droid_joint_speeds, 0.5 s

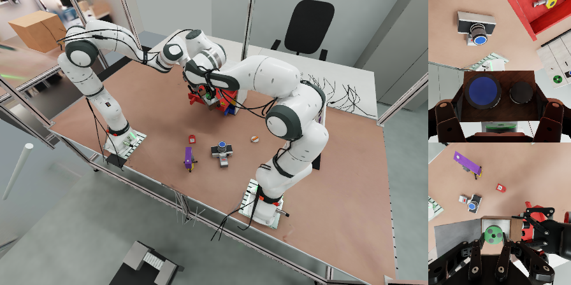R joints 44 -2 23 -103 -14 101 -75, 266 -36 408, 23 -8 -97, 57 82 6, 48. L joints -20 -6 -23 -126 -60 124 -58, 310 15 356, -27 -70 -66, 79 -56 26, 73. Camera -466 -403 1069, 53 25 -81, 43 -90 0

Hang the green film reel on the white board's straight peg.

[0.00, 0.00, 0.00, -0.01, 0.00, 0.01, 0.00, 0.91, 0.00, 0.00, 0.00, 0.00, 0.00, 0.00, 0.00, 0.63]
